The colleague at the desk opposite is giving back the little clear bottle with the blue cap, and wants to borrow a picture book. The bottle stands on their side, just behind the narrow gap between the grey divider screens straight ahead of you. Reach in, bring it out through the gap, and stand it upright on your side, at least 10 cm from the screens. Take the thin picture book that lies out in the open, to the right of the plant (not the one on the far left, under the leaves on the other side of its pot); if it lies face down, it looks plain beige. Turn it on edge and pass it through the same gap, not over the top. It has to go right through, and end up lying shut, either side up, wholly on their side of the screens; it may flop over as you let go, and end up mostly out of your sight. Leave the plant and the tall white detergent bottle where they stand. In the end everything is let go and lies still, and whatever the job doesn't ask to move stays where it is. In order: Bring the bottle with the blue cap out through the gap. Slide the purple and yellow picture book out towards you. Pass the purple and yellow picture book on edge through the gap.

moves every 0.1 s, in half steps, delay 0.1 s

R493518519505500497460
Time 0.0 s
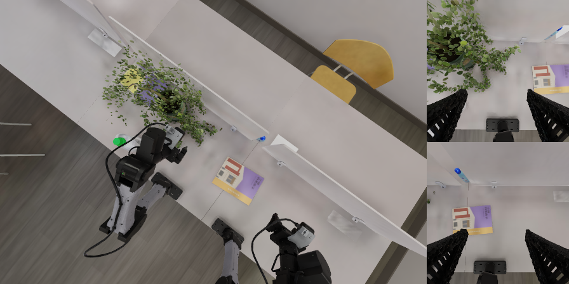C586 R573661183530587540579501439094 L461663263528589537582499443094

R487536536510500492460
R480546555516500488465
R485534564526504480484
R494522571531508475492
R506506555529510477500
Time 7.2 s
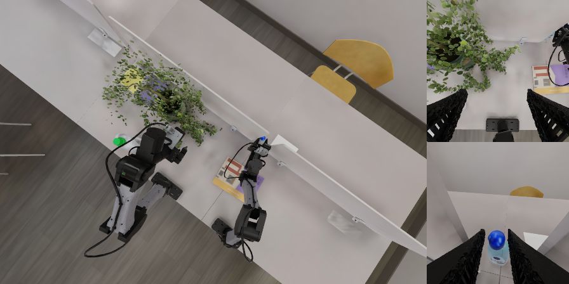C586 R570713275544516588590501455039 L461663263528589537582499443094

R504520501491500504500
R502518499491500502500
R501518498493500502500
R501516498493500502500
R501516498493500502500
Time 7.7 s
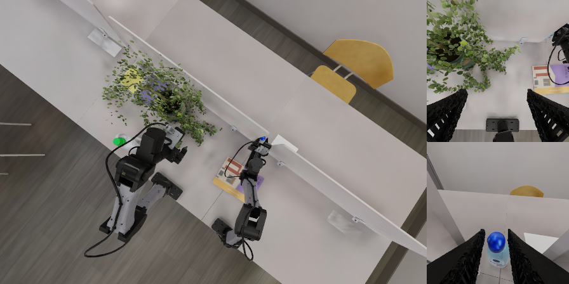C586 R571713276544517588589500455039 L461663263528589537582499443094

R501514498495500503500
R502508501
R502504501
hold
hold
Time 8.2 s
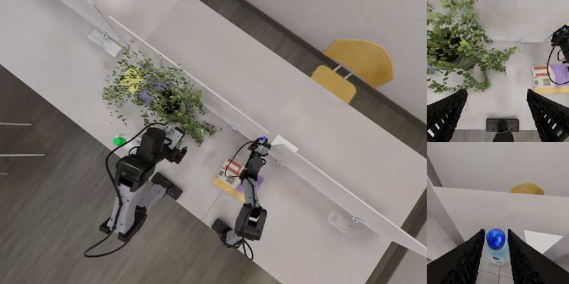C586 R571715276544520588590500455039 L461663263528589537582499443094

hold
hold
R500498500500500500495
R500498500500500500495
R500498500500500500490
R500498500500500500490
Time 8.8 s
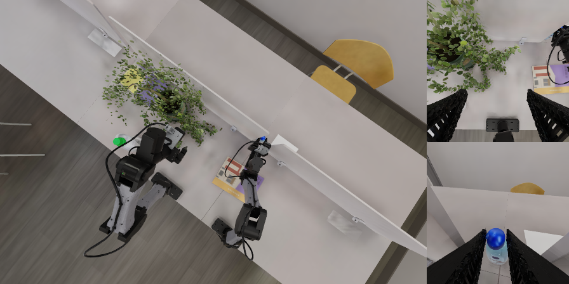C586 R571715276544520588590500455033 L461663263528589537582499443094

R500498500500500500490
R500498500500500500490
R500498500500500500495
R500498500500500500495
R500498500500500500495
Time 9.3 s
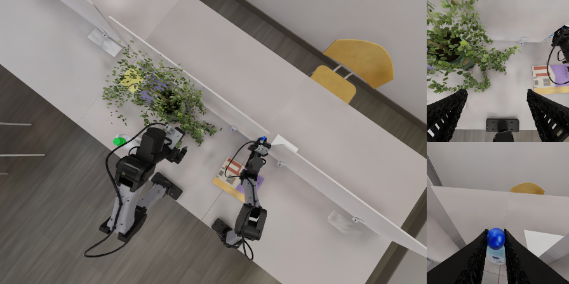C586 R571715276544520588590500455027 L461663263528589537582499443094

R500498500500500500505
R496488493
R493478486
R479474461
R465470435
R461468428
R455464426
R446460430509500498500
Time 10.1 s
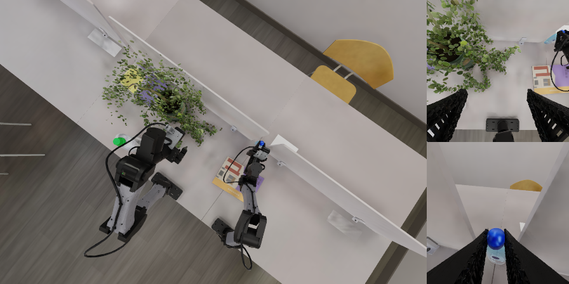C586 R568715267543524587590499456027 L461663263528589537582499443094

R444458430511500497500
R433456447513498497500
R423454463515496498500
R414452473515496498500
R409452485515494498500
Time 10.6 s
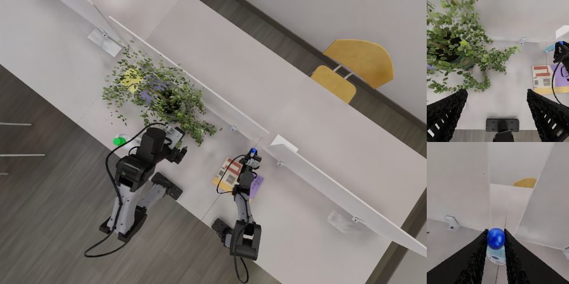C586 R555715257539526588592498460027 L461663263528589537582499443094

R411452491517496498500
R416452497516496500500
R444452494516500500500
R444452494516500500500
R439454495516500500500
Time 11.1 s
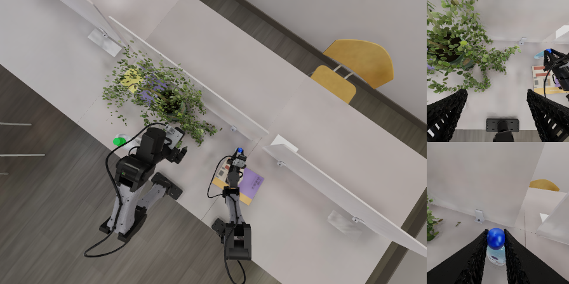C586 R537715258531526591595497469027 L461663263528589537582499443094

R420454498516496500500
R435454497516498502500
R445458498516500502500
R456460501516502502500
R456462503516502502500
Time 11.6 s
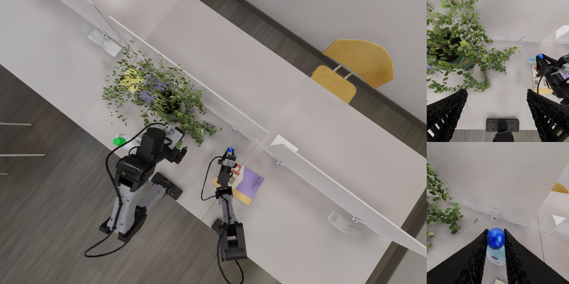C586 R524715258525526593597497475027 L461663263528589537582499443094

R453464504515502504500
R461466506515502504500
R478478505514504504500
R489490503512506503500
R493496502512506503500
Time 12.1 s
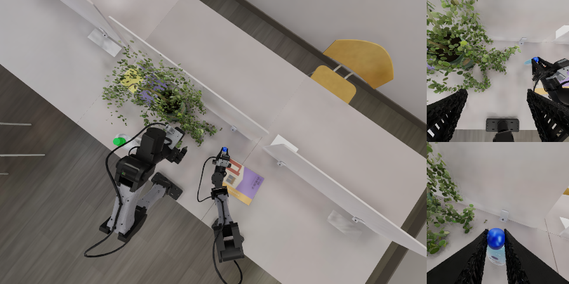C586 R516714259522525594598497478027 L461663263528589537582499443094

R491490504514506504500
R489492501514506504500
R487496501512504503500
R490498499510504503500
R490498497508504502500
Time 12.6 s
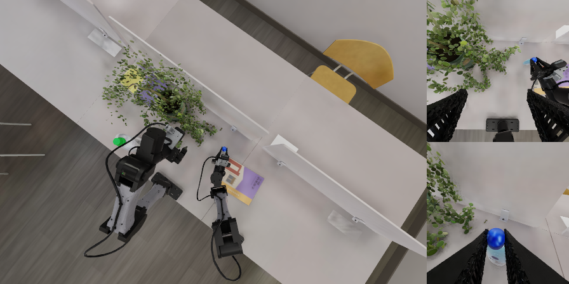C586 R515715259523522595597498477027 L461663263528589537582499443094

R492498498505504503500
R493498496
R493498496
R493498496
R492498498
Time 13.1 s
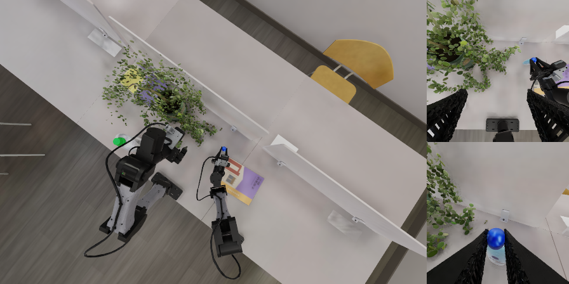C586 R515715259524521595597499476027 L461663263528589537582499443094

R496498499
hold
hold
hold
R500498500501500498540
